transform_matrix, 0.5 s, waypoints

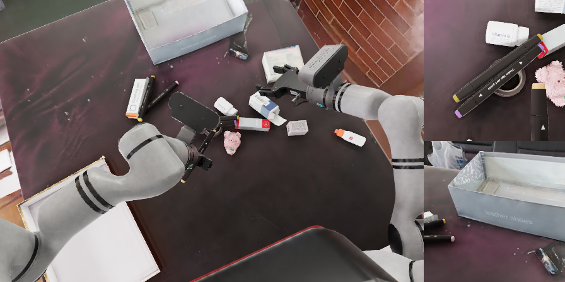R 422 -263 116, 72 30 -62, 39 -92 1, 64. L 317 -21 83, 14 -22 -97, -83 -56 1, 14. Camera 156 1 751, 26 -10 -96, -40 -92 -1
right matrix: 0.568 0.391 0.724 0.422 0.246 -0.920 0.304 -0.263 0.786 0.006 -0.619 0.116; gripper: 0.064
left matrix: 0.544 -0.827 0.141 0.317 -0.798 -0.562 -0.218 -0.021 0.260 0.006 -0.966 0.083; gripper: 0.014

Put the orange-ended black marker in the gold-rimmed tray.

right matrix: 0.560 0.561 0.610 0.409 0.466 -0.822 0.328 -0.209 0.685 0.100 -0.722 0.106
left matrix: 0.600 -0.790 0.125 0.293 -0.774 -0.613 -0.162 0.069 0.205 0.001 -0.979 0.080; gripper: 0.000
